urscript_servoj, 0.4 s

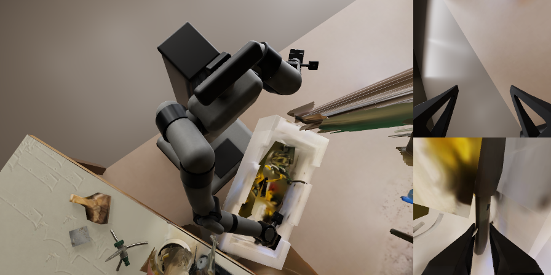R joints -28 18 -53 -58 -47 15 -60, 500 -160 -214, -2 -10 -100, 96 27 -4, 24. L joints 33 11 52 -73 -4 27 2, 34 585 -291, -8 63 -77, 61 -58 -54, 89. Torso joints 575. Base. Camera 197 -209 1134, -13 12 -98, 68 73 0
servoj([-0.4877, 0.3074, -0.9214, -1.0039, -0.8212, 0.2638, -1.0465]) # right
rq_move(186) # right
servoj([0.5680, 0.2001, 0.9158, -1.2726, -0.0731, 0.4674, 0.0317]) # left
rq_move(2) # left
set_torso([0.575])
set_base([0.000, 0.000, 0.0000])

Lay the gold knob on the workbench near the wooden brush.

servoj([-0.4876, 0.3068, -0.9214, -1.0039, -0.8215, 0.2638, -1.0430]) # right
rq_move(213) # right
rq_move(3) # left
set_base([0.000, 0.000, -0.0002])
